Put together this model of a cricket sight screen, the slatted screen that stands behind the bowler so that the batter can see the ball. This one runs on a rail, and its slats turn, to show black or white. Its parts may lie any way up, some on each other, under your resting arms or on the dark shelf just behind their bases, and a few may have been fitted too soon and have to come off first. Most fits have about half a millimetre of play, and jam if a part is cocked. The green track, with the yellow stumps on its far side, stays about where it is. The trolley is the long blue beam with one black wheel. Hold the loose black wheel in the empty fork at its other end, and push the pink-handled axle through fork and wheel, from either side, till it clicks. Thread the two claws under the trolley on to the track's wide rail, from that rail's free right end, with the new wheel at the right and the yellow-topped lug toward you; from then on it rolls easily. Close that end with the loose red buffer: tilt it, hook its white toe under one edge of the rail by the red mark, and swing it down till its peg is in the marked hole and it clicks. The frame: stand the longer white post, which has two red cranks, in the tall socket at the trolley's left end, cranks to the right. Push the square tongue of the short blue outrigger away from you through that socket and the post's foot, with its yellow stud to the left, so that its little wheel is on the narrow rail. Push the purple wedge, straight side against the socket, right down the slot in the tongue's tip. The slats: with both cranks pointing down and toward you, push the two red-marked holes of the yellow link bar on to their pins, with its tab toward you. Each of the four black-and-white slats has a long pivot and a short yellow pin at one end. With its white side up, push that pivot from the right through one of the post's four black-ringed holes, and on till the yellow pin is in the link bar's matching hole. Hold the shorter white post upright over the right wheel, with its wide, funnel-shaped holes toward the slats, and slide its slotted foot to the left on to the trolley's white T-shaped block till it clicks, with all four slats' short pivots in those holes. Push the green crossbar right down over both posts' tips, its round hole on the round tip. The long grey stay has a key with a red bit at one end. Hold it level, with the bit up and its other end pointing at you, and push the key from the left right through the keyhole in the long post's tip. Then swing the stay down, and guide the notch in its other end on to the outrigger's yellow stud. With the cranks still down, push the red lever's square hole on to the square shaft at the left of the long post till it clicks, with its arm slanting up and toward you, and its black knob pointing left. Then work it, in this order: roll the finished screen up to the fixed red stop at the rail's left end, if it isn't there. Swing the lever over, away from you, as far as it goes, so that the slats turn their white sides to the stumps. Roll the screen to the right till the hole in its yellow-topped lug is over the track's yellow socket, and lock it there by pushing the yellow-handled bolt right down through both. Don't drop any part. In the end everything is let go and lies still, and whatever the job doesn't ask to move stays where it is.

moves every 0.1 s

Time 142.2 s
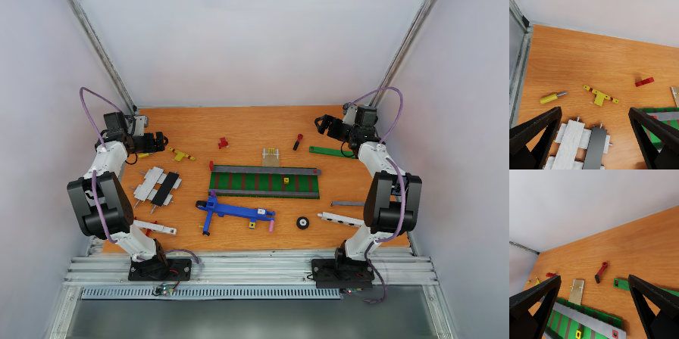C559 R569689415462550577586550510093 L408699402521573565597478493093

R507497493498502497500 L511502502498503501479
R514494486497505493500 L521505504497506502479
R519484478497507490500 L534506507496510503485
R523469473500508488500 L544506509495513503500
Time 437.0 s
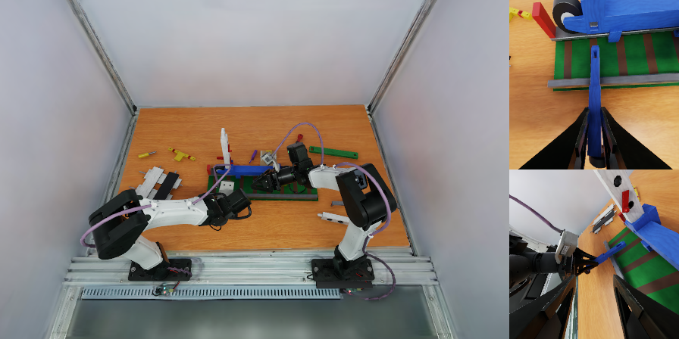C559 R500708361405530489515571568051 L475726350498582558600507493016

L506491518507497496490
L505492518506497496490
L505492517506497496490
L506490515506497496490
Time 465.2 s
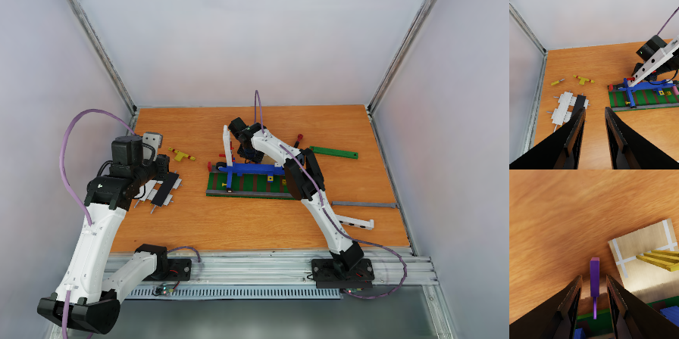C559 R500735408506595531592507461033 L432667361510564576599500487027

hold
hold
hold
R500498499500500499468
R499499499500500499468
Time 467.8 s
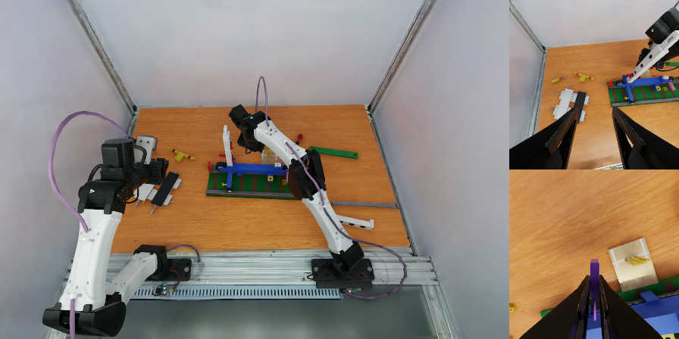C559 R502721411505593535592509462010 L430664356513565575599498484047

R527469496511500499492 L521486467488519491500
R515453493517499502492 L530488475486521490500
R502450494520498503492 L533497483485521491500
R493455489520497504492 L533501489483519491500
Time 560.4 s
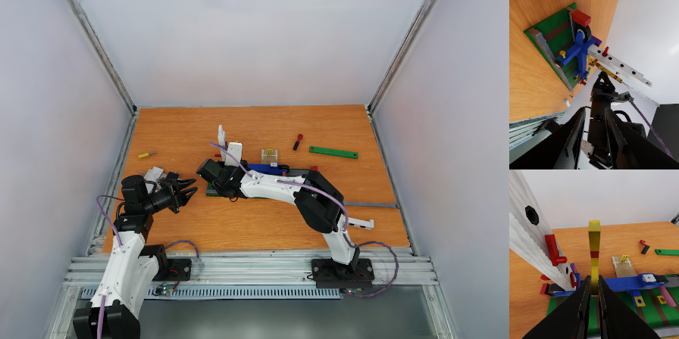C559 R487699384513543589599498487008 L453690352572531562490416553027

R482511475491489503494
R482509477491488504494
R481509479491488504494
R480512481491488503494
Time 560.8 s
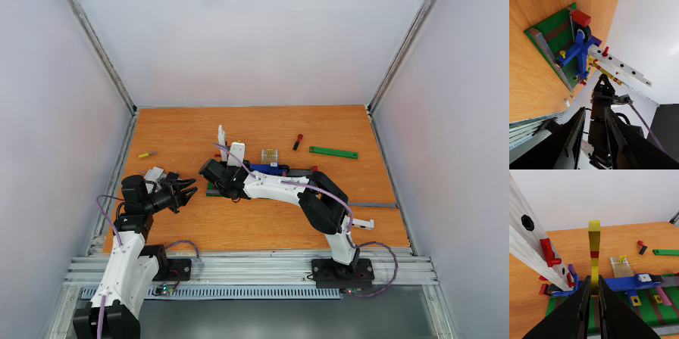C559 R488697383512542590599500486008 L453690352572531562490416553027

R478514484490488502494
R477515483490487502494
R477515484490487502494
R476515484490487502494
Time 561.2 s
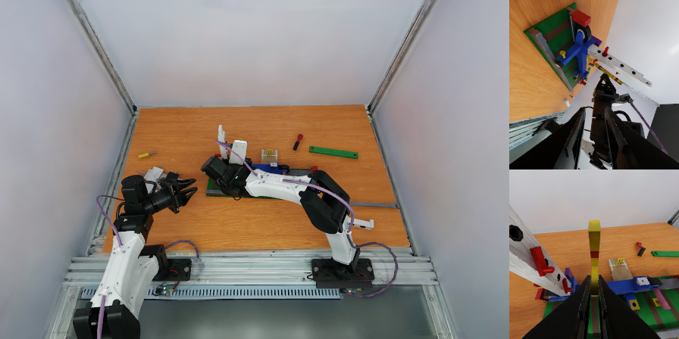C559 R490696385514542590599500485008 L453690352572531562490416553027

R475515483490487502494
R473516480489487502494
R472516479489486502494
R471516478489486503494
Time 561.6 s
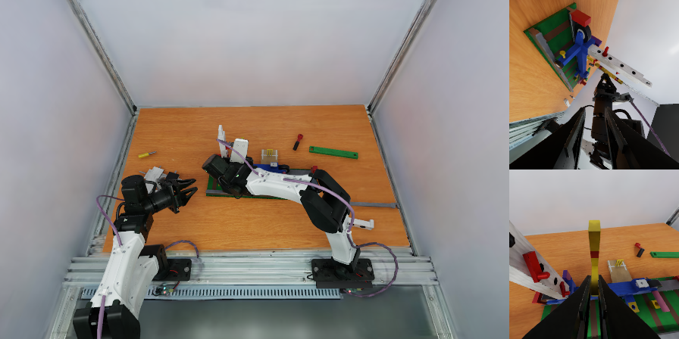C559 R491696386514541590599499484008 L453690352572531562490416553027

R471516478489486503494
R471516478489486503494
R473516480489487503494
R475515481490488502494
R481513486491490502494
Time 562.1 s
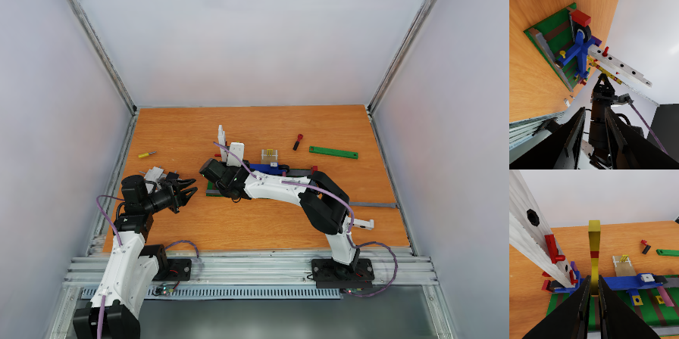C559 R487698382508545589600499491008 L453690352572531562490416553027

R488510493493493502494
R493507498495496502494
R496504500497497502494
R498502501
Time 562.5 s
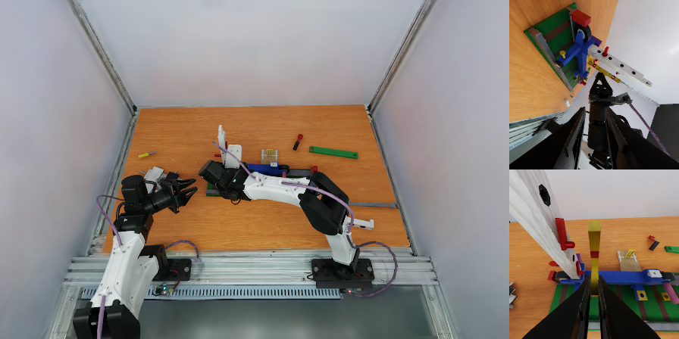C559 R484700381503550587600500496008 L453690352572531562490416553027

hold
R500499502
R501498502
R501498501
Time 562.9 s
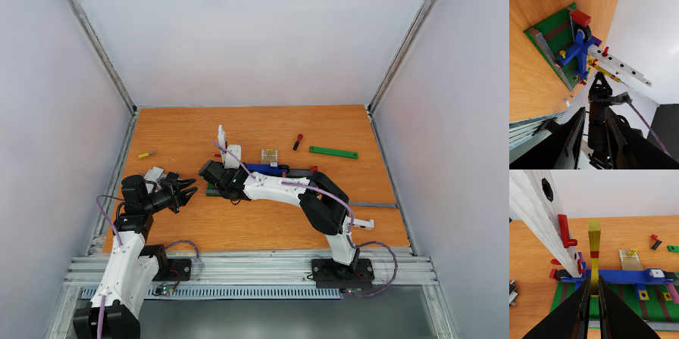C559 R484700381502551586600500497008 L453690352572531562490416553027

R501498501
hold
hold
R502501500
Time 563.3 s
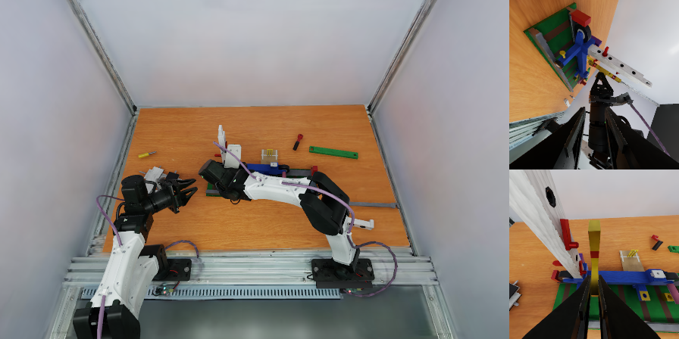C559 R484700381502550586600501497008 L453690352572531562490416553027

R502501500
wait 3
R500499502
R499499504
R498498505
R497498506
R494498505
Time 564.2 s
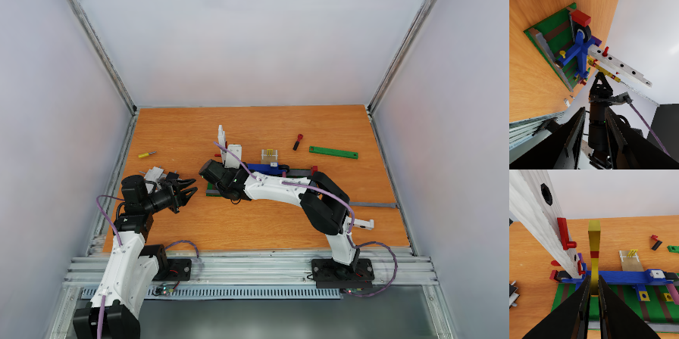C559 R484700381502550586600501497008 L453690352572531562490416553027

R491498503
R489498503
R489501503
R492505503
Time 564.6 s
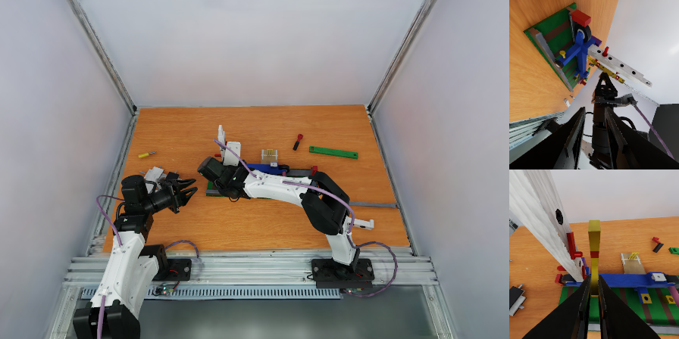C559 R482697382501549587600504497008 L453690352572531562490416553027

R494509502498500497494
R495512501498500497494
R496512501498500497494
R495512501498500497494
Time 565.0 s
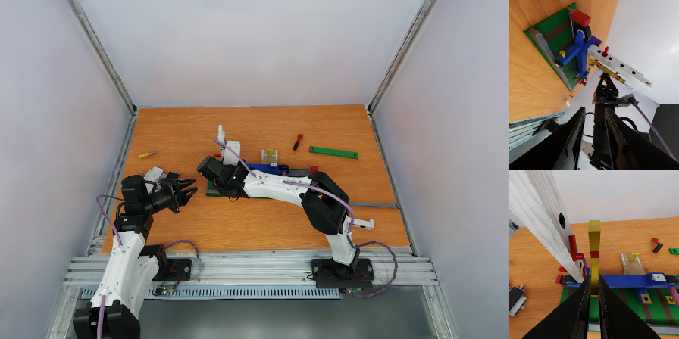C559 R482696382501549587600503497008 L453690352572531562490416553027

R495512501498500497494
R496511501
R497507500
R499502499
